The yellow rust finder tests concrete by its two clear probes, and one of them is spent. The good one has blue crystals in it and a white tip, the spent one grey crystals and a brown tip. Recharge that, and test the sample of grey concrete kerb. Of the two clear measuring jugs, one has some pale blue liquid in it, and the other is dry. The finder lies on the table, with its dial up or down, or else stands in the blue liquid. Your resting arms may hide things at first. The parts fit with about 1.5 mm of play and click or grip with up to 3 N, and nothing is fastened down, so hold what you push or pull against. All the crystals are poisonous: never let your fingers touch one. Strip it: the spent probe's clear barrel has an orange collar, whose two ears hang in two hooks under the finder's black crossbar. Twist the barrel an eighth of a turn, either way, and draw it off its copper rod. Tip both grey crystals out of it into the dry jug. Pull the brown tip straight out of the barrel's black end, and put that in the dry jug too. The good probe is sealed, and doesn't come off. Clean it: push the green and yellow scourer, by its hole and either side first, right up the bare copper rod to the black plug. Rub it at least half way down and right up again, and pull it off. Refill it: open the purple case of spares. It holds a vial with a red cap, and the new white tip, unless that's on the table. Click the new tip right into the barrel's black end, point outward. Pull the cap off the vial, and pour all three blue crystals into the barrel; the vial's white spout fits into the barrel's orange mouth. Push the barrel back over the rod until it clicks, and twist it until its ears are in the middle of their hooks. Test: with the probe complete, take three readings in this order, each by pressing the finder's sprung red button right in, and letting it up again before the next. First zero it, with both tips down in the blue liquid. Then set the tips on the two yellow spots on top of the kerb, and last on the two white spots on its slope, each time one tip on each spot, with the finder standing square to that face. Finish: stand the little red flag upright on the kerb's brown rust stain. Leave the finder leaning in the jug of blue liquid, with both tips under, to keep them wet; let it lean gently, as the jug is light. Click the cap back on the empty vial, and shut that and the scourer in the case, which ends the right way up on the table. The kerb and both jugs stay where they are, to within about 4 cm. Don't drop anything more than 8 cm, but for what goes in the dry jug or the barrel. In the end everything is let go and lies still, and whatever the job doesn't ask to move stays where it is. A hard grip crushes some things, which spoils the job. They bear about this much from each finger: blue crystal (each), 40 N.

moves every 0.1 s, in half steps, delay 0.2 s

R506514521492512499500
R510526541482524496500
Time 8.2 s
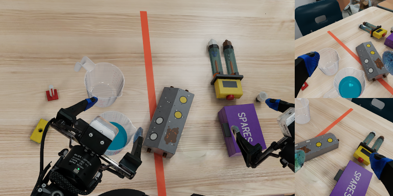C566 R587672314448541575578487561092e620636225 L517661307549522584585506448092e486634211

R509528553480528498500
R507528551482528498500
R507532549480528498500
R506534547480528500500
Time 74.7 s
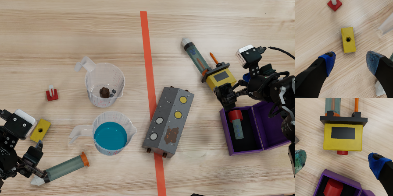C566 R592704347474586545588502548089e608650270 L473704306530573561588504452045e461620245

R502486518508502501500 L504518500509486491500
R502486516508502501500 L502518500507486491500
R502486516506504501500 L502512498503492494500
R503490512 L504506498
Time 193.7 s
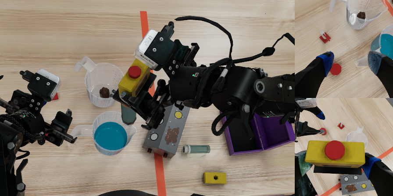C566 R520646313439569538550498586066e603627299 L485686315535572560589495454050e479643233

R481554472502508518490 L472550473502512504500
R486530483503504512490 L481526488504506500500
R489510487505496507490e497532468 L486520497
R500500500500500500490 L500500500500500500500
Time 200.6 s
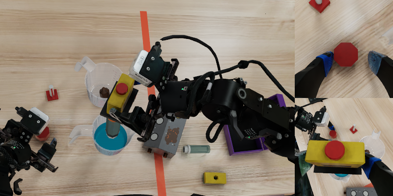C566 R515657310424563518528505596066e604641287 L479718312537573557584500446050e476643244

R503516490506478503490 L498498504500500500460
R501534494502488500490 L498498502500500500464e487488507
R500552500 L496500502500500502470e485486507
R500564500 L494502497498504504470
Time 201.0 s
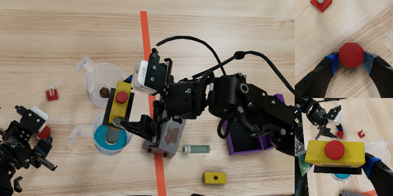C566 R516661309422561512516501599066e606641286 L480718313537572558585499447032e476643246

R500564496 L496500500500500502470
R494554497497500492490 L496500500
R488544499495500486490
R480530502496498484490
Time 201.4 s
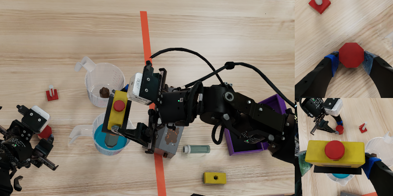C566 R516672309424564511516502599066e605643285 L479718313537573557584500446032e475642246

R479522508498500482490e457504512 Le487488507
R479518508498502480490e453502512 Le487486509
R479516506496502480490
R487508507497500488490
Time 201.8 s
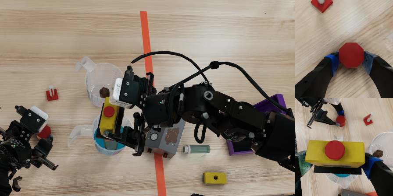C566 R512677309433574508515503599066e598643287 L479718313537573558585500447032e474641247

R489508505499500490490
R491514505497500488490
R487512505497500488490
R494508503499500492490
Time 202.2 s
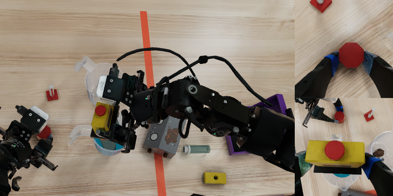C566 R509679310440579507516503599066e592643288 L479718313537573558584500446032e473640247

R494506503499500492490 Le491490507
R494508503499500490490 Le491490509
R490508503499500490490
R490510503499502488490
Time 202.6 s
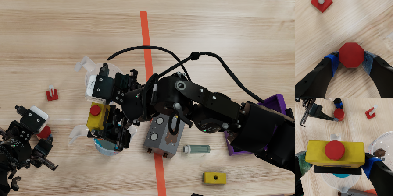C566 R507681310444583506516504599066e587642290 L479718313537573558584500446032e473640248

R496508504499502492490
hold
R504502502
hold
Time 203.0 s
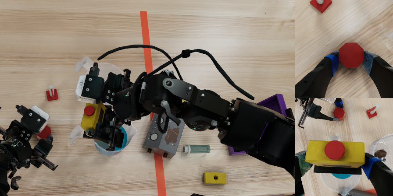C566 R505682311448585506517504599066e584641290 L479718313537573558584500447032e472639248

hold
hold
hold
R502500500500500500522
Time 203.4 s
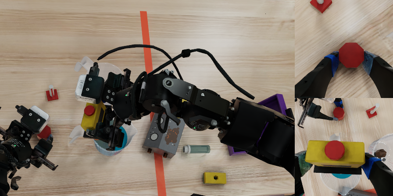C566 R506682311448585506517504599066e584641290 L479718313537573558584500446032e472639248

R500500500500500500522
R500500500500500500518
hold
hold
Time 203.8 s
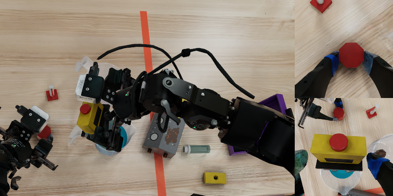C566 R505682311448585506516504599086e584641291 L479718313537573558584500446032e472639248

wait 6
R508474501
R516446501
R537446515505498494500
R556462527507496489500
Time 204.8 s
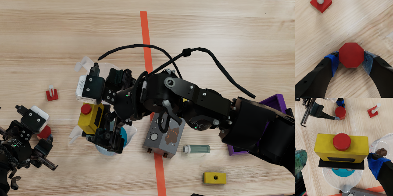C566 R507678310449586504516505599086e585640292 L479718313537573558584500446032e472639248

R544484520505498490500
R545498514507496491500
R561512510507494485500e541484512
R573518513508494481500e547482510
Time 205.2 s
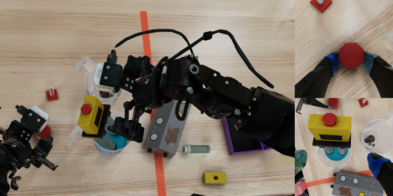C566 R516674313454589507514500599086e591637294 L479718313537573558584500446032e472639248

R545510508505496486500
R542512500503496488460
R557520495505494486460
R573530495506494482460
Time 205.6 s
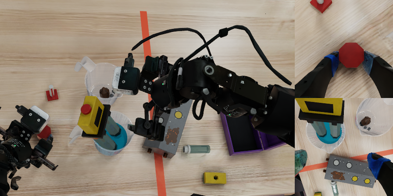C566 R527676315463592509512495599073e599635295 L479718313537573558584500446032e472639248

R547520494503496488478
R541522488503496488490
R555530487503494486500
R568540480502494482500
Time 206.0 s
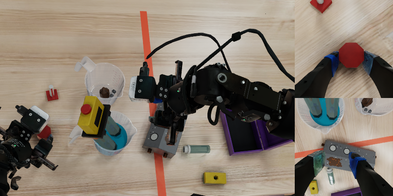C566 R537680315471595513509490599032e605635293 L479718313537573558584500446032e472639248

R543524488501496488500
R538522483501494490500e520514476
R552530481503494488500e527516466
R567540476501496484500
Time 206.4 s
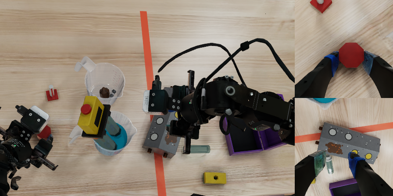C566 R549687312481597513504487599031e611635289 L479718313537573558584500446032e472639248

R539524488501498490500
R536526483501496490500
R546534478503494488500
R557542471500494484500e524516460
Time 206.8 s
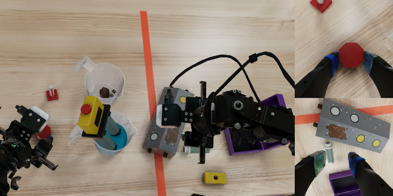C566 R559693309489598516501484599031e616637284 L479718313537573558584500446032e472639248

R538528479499496490500e513520463
R527522486501498492500
R527522492503498490500
R525524488499498490500
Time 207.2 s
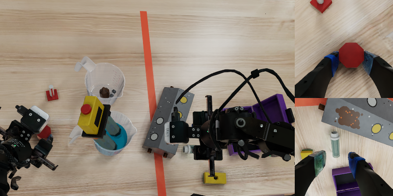C566 R566698306496599516497484599031e618639280 L479718313537573558584500446032e472639248

R521522488499498490500
R517518492501498492500e498516478
R515516491499498494500e498516476
R515514491
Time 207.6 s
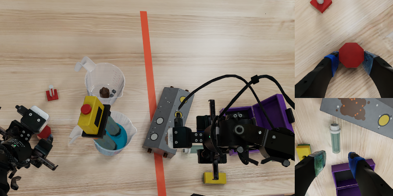C566 R570702304502598517495483598031e619640278 L479718313537573558584500446032e472639248

R510510499500500496500
R511510495501498494500
R511510495
R507508495
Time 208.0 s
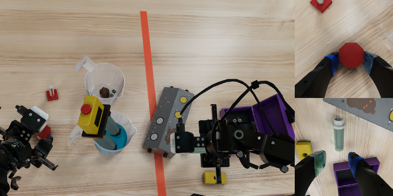C566 R572704304505598517494483598031e619641275 L479718313537573558584500446032e472639248

R503504494e497508488
R500502496e497508490
hold
hold
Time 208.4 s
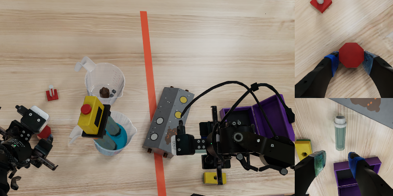C566 R573705303506598517493484598031e619642274 L479718313537573558584500446032e472639248

hold
R503520506
R507536509500502500500
R510540505
R508534503498502502500
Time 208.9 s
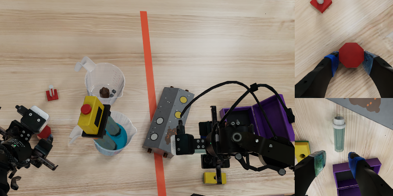C566 R574708305506598518494483598031e619642274 L479718313537573558584500446032e472639248

R504524500
R504520498
R500518496e491510489
R500520496e491512487
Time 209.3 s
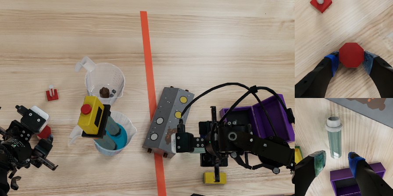C566 R575713306505598518496483598031e617643273 L479718313537573558584500446032e472639248

R500518496
R500516502
R502516500
R500510498
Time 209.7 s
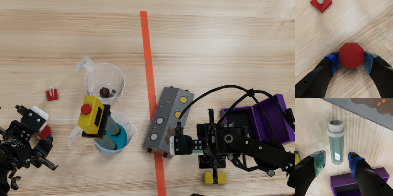C566 R575716306505598517495483598031e616645272 L479718313537573558584500446032e472639248

R500504498
R500504498498500500469
R500504498498500500469
R500502498500500500481
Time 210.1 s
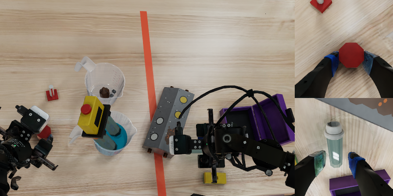C566 R575717306505598517495483598020e616645272 L479718313537573558584500446032e472639248

R500502498500500500481
R498502498498500500481
hold
hold
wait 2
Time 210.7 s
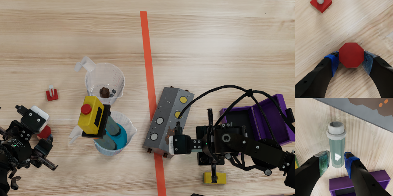C566 R574716306504599516495484599020e617644272 L479717313537573557585499447032e470636247

R498468500499506508490 L492458501500498498490
R494434499497510514490 L486418505501496494490
R489414511498514524490 L480386518505496490490
R484414517497518530490 L484380525505496488490
R483422529497520530490 L494380538503494486490
R477428536499520528490 L501384548501494484490
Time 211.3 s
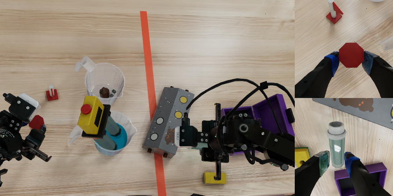C566 R572704306491599511507489599020e621642272 L475699315538571559587495450032e465628244

R478444542502518524490 L515404554501496484490
R480460538500514520490 L519422556501496488490
R483470537500512518490 L525432557501498488490
R489478529501510512490 L518448544505498490490
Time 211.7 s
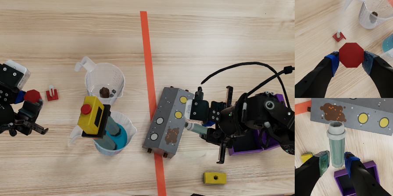C566 R567693312475596511520494598020e623639273 L477683322542570558588484455032e461621245

R485482531501510512490 L524454548503498488490
R478482540500512516490 L535458554497498488490
R473478550502514520490e490496521 L542448568500498484490
R483484537503510514490e496494518 L530462549501498488490
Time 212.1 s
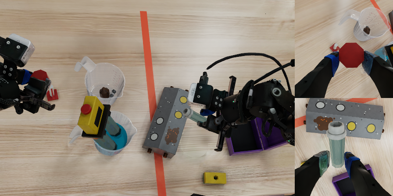C566 R564690318467593513528497596020e622639275 L481675331546569556587478456032e462623249

R483490537503510512490 L532470547499498490490
R472494540500512516490 L542476550493500487490
R465490551500514518490 L556468564494500483490
R478490542501510512490 L538472548497498488490
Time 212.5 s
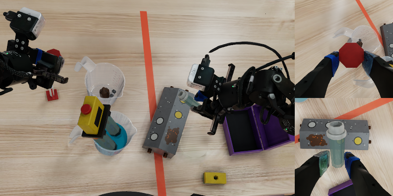C566 R560688325458589516535500593020e620639278 L488670339550568553585470458032e465627257

R476490542503510512490 L542478544497502488490
R469492549505514514490 L552488545491504487490e547526561
R461490557504516518490 L565484554490504483490e558526572
R476492542503512512490 L548478545496500484490
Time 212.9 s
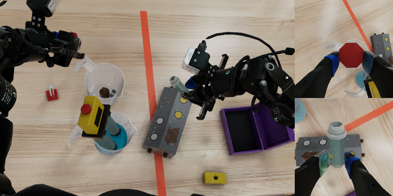C566 R554687333450584520543503590020e615641281 L496668347555569547583462459032e471630267

R476488538503512510490 L545484538495500486490
R468482541505516513490 L557494535491504487490
R458474546507518515490 L575496537489506485490
R473482534505514511490 L556494527493506487490e550500545
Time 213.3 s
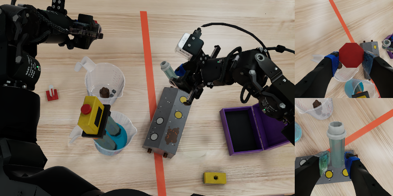C566 R547685341445579526550506586020e609642284 L507667354563566542578451461032e479633278

R490490517504506504490 L553498517493506489490e547504535
R501496508 L565500512492504483490
R501494506 L577502509490508483490
R501494506 L558502507491506487490
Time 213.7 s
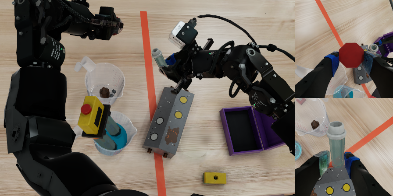C566 R543684344443576531554508584020e606642285 L518668358569564535573443462032e488633285

R503494506 L544500498495504491490
R503494506 L537502489497504494490
R501496506 L538504485499504494490
R500498504 L534508483497502494490
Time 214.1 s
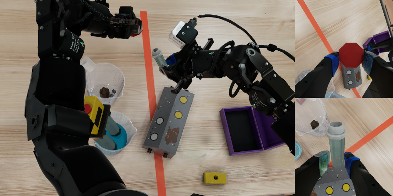C566 R543683345443576531555507583020e606642285 L528669357573561529568437462032e493633288

L529504487499502494490
L525502492
L523500494498502496490e516512498
L521500494e518512498
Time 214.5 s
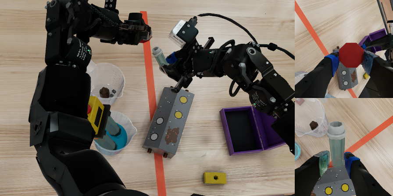C566 R544683345443576531555507583020e606642285 L532670355575561527566435462032e494635287

L522496496499500492490
L519500494499500494490
L514500495
L510498499
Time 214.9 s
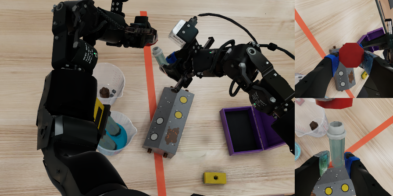C566 R543683345443576532555507583020e606642285 L535671353576560525565434462032e496637286

L506496503
L506496503
L506494503
L504494502
L502496502
hold
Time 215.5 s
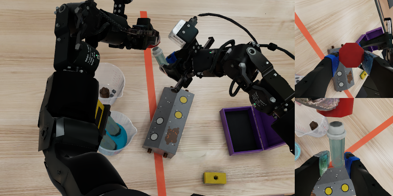C566 R543683345443576532555507583020e606642285 L535671353576560525564434462032e496637286

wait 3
L502504498498502498490
L503508494497502494490
L505514492
L509516493
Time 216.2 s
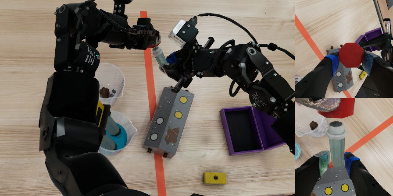C566 R544683345443576532555507583020e606642285 L536672353578558524563432463032e497638286

L511516491
L509514491
L511516491
L513518489
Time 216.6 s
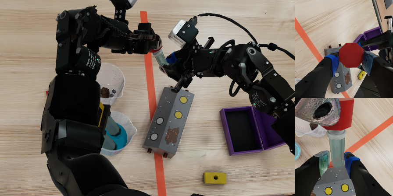C566 R544683345443576532555507583020e606642285 L538674351578557524562430464032e497639285

L515520487
L515520487
L511512491
L511514489
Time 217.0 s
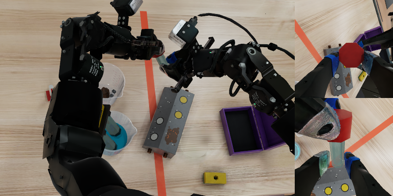C566 R544684345443576532555506583020e606642285 L540677350579557525562431463032e498641284

L511516489
L511516487
L509512489
R496498500 L507510491
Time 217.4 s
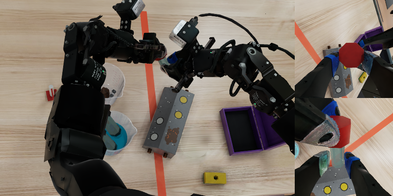C566 R544684345444577532556506583020e606642285 L541678350579556526562430463032e498642283

R496496500 L501504494
R496496500 L496496498
R496496500 L496498496
L498502496
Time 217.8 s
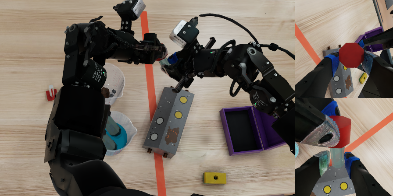C566 R544684345444577532555506583020e606642285 L541678350579557525562431463032e498642283

hold
hold
L498502496
L498502496
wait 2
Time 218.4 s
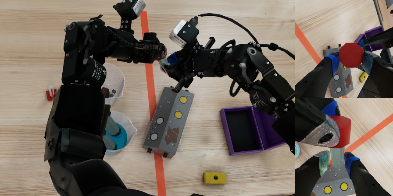C566 R544683345444576532555506583020e606642285 L541678349578557525562431463032e498641283

hold
L500502498500502502518
L500502498500500502518
L500502500500500500515
R508506501 L500498504
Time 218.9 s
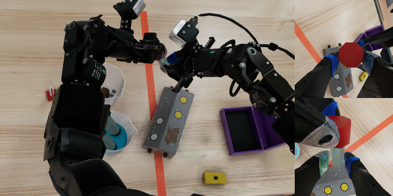C566 R543683345442575532555507583020e606642285 L541678349578558523562431462046e498641283

R508506501 L500498504
R506504501 L500496504
R504504500 L500498504
hold
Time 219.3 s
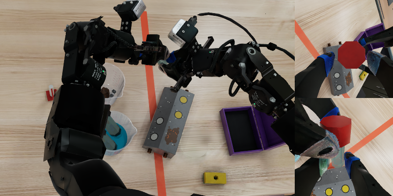C566 R543683345442575532555507583020e606642285 L541679349578558523562431463048e498641283

hold
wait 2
L472488493500500504500
L445478489499498506500
L425474487499496508500
